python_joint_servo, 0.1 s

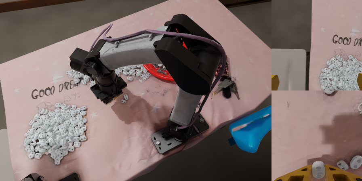R joints 38 93 56 -53 0 27, 207 -66 36, -1 0 -100, 19 -98 0, 12. L joints 12 78 99 -83 6 11, 282 272 305, 49 0 -87, 0 -100 0, 94. Camera -120 0 699, 42 -21 -88, -44 -90 0
right.servo_j([0.664, 1.629, 0.981, -0.932, 0.000, 0.475])
right.gripper.move(0.012)
left.servo_j([0.213, 1.363, 1.736, -1.445, 0.110, 0.183])
left.gripper.move(0.094)

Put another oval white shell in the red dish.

right.servo_j([0.663, 1.630, 0.982, -0.937, 0.003, 0.471])
right.gripper.move(0.006)
